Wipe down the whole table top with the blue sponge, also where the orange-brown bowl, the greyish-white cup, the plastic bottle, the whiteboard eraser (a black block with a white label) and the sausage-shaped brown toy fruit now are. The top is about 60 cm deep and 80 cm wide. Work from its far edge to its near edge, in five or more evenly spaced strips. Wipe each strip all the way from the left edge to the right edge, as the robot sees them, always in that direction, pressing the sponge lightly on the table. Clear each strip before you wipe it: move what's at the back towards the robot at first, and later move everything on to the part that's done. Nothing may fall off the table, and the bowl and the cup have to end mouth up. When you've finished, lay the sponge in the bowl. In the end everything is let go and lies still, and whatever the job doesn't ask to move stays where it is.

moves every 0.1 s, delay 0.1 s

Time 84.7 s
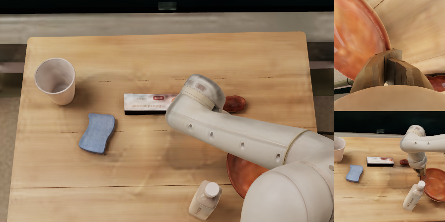C567 R548816361541591502578466448008e557692298

R502494501
R502496500
R502497500
R502497500
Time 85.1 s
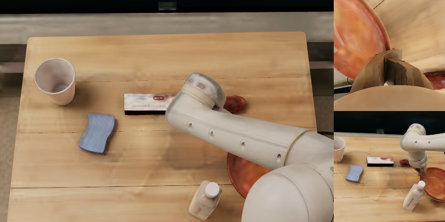C567 R548815361541591502578466448008e557692297

R502498500
hold
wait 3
R500498510500496500493
R501497520500493500493
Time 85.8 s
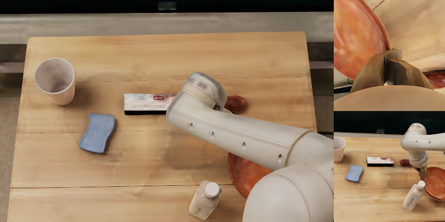C567 R549815361541591502579466448008e557692297

R502495544501486500493
R501495560500479500493
R502495570501476500493
R502499570501476500493
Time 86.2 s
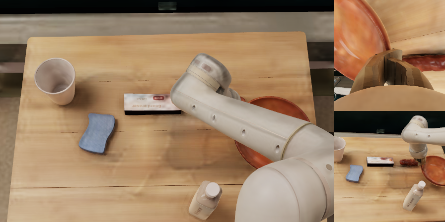C567 R550812383538591514590466474008e554696301

R503504570501476499493
R503509571501476499493
R502518564500478500493
R501526557500481500493
